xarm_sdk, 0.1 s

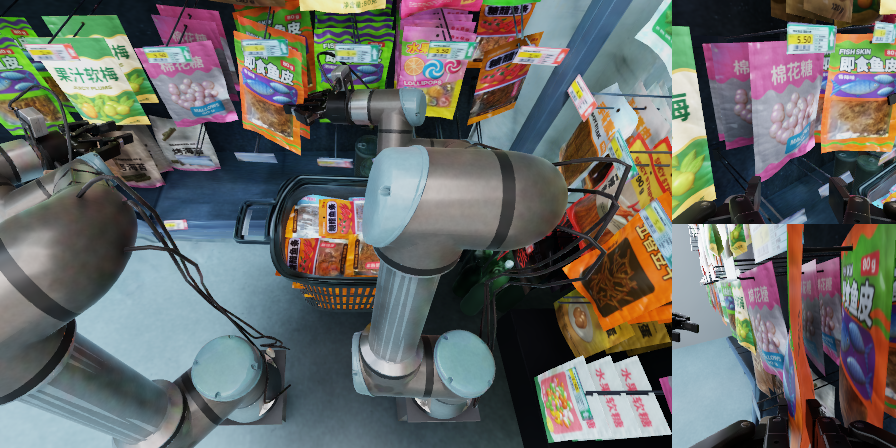R 575 118 575, 37 88 -29, 90 -42 -14, 18. L 483 499 585, 74 -59 -33, -62 -78 0, 59. Camera -154 24 1172, 55 -1 -84, -2 -100 0
right.set_servo_cartesian([575.2, 118.2, 575.2, -155.0, -71.1, 40.8])
right.set_gripper_position(175)
left.set_servo_cartesian([482.9, 498.7, 585.0, -179.9, -70.8, -38.5])
left.set_gripper_position(577)

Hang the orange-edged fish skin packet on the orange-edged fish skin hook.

right.set_servo_cartesian([592.8, 118.2, 574.5, -155.0, -71.1, 40.5])
right.set_gripper_position(389)
left.set_gripper_position(580)
